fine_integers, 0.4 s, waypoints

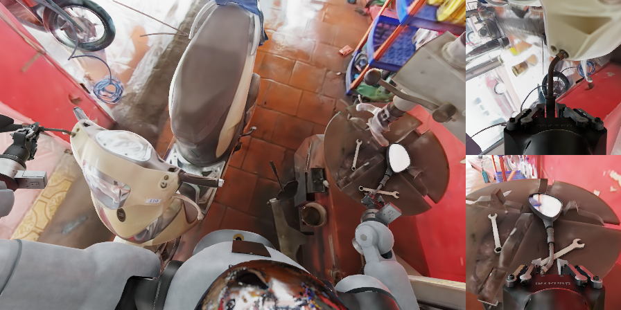R 342 -513 61, 62 -47 -63, -60 -80 2, 28. L 358 673 339, 82 33 -46, -55 29 -78, 20. Camera 95 34 962, 36 4 -93, 12 -99 0
34248,-51292,6061,24774,-8092,11719,2802,35760,67302,33859,-13863,15483,-4316,1951

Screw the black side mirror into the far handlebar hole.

34254,-51285,6063,24787,-8081,11711,2934,36959,67566,33830,-11247,16895,-6463,0
